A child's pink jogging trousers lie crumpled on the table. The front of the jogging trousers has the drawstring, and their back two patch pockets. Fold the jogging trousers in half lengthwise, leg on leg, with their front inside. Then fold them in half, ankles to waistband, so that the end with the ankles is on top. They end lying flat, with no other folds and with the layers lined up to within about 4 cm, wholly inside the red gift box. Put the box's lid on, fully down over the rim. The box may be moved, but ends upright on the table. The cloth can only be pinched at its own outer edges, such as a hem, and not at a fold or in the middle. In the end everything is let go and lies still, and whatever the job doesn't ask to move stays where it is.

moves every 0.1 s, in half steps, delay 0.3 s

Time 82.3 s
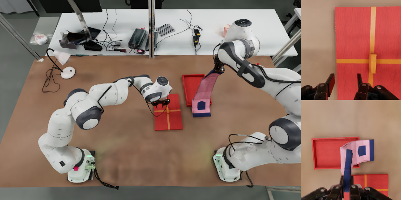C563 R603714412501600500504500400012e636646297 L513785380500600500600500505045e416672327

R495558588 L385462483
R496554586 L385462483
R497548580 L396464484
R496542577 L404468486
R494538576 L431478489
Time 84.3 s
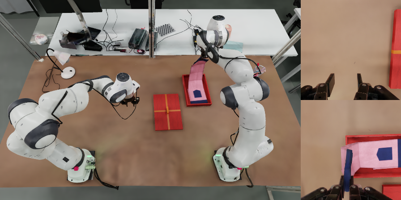C563 R600749467500600500504500400012e615676348 L462768375501600500600499505045e385647302

hold
hold
hold
hold
hold
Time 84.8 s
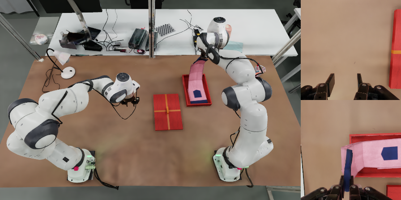C563 R600749468499600506504506400012e615673346 L462768375501600500600499505045e385647302

hold
hold
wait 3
R504504471502500501490
R507510438504500500490
R512516400506500501490
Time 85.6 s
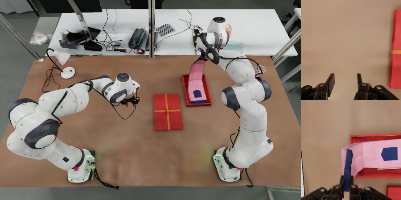C563 R600749469500600506504506400012e615672344 L462768375501600500600499505045e385647302

R514522383509500500490
R516536382506500501490
R515546386
R514556396
R513560401
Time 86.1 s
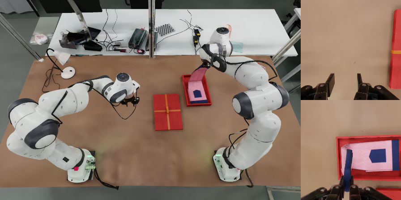C563 R603753448500600509504509401012e619658328 L462768375501600500600499505045e385647302

R513572405
R513576410
R510586420
R507588427
R505590439
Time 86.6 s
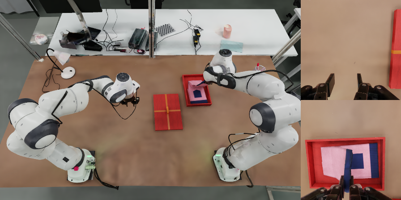C563 R607769422500600510504510401012e627649312 L462768375501600500600499505045e385647302

R503588447
R501586460
R499580468
R498562483
R497546494
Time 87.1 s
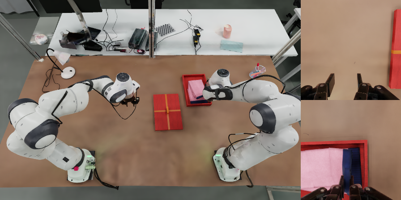C563 R609792404500600510504510401012e626649313 L462768375501600500600499505045e385647302

R498520499502498501514
R500504500502498501509
R499486497502500501518
R500478496500500500510
R489446487500492500507
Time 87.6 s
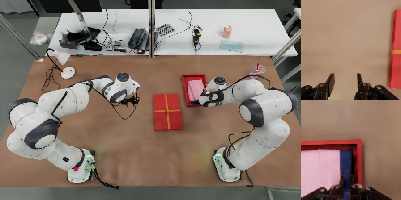C563 R609805401500599511504511401016e621653319 L462768375501600500600499505045e385647302

R474420484501482498500
R431426473500452496500
R397452469497426492500
R371476466495422493500
R374474470495426493500
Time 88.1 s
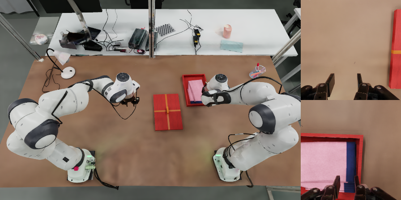C563 R604792400499599512518512402030e625649311 L462768375501600500600499505045e385647302

R381474469494430495509
R378480466494430495509
R374484465493432496512
R375482466492432498505
R382482467492436498508
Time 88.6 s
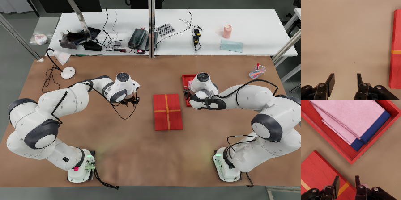C563 R571783391499600508579505439036e622648306 L462768375501600500600499505045e385647302

R389482471492440498500
R416488479494454499505
R442492486496470500500
R479498493497486501500
R494500495
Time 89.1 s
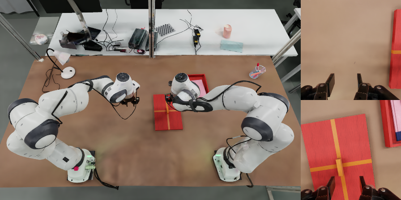C563 R540779383500600501600500494048e612651309 L462768375501600500600499505045e385647302

hold
hold
hold
hold
hold
